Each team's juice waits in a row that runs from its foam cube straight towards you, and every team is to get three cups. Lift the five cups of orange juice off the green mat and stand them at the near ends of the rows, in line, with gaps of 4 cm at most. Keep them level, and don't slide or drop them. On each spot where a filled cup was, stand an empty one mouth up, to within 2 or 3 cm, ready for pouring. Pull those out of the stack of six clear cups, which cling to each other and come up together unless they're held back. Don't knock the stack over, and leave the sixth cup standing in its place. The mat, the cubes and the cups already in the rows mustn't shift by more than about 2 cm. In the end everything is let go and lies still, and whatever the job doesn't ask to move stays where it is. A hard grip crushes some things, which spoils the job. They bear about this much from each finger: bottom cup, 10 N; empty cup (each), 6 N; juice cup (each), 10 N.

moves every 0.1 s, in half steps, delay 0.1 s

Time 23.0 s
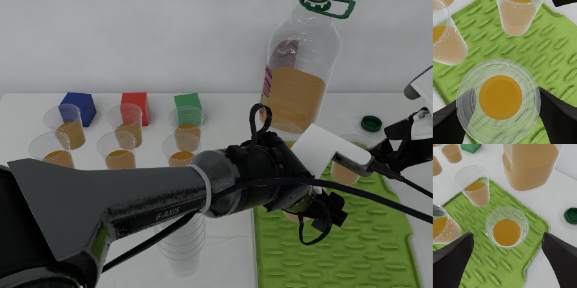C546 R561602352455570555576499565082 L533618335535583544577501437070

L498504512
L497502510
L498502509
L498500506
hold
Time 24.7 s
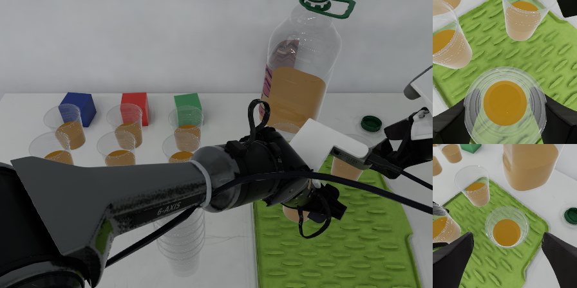C546 R561602352455570555576499565082 L533618338535582544579500438058

L497478498
L484460500499496502500
L476440504500494500500
L446426513502482497500
L415422524505472497500
L375426529504460498500
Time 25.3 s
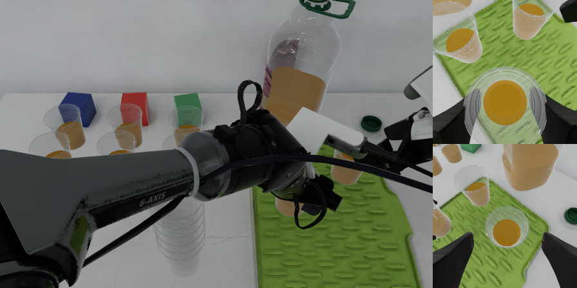C546 R561602352455570555576499565082 L527611338531584545582500442058

L348434530502452501500
L334444529500448503500
L329452526502448504500
L325470515502448504500
L323486505501448506500
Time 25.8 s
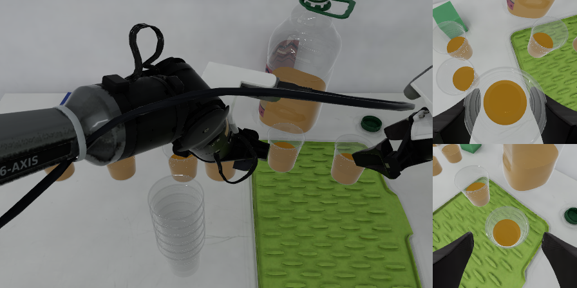C546 R561602352455570555576499565082 L497598343515583553596500473058

L323506492499450504500
L324520481498454506500
L327536473498458506500
L334546471498460506500
L341558476499462504500
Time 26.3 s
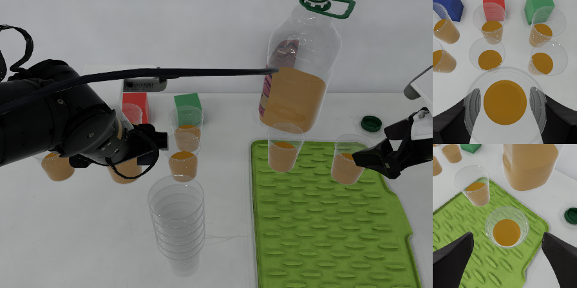C546 R561602352455570555576499565082 L461598340495584554600501508058

L344564481499464504500
L361564489499468504500
L376562496496472505500
L409560499496480505500
L433566498493486505500
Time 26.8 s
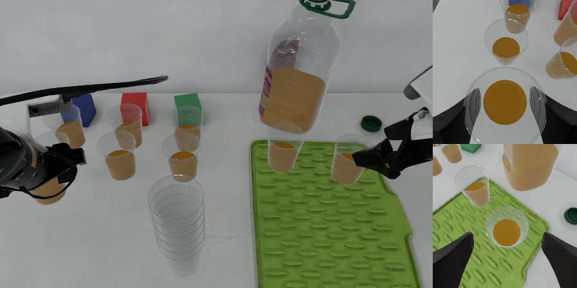C546 R561602352455570555576499565082 L432607337481583553594500533058

L462572496492494504500
L482572496492498504500
L494562498493500502500
L498552499496500502500
L500542497494502501500
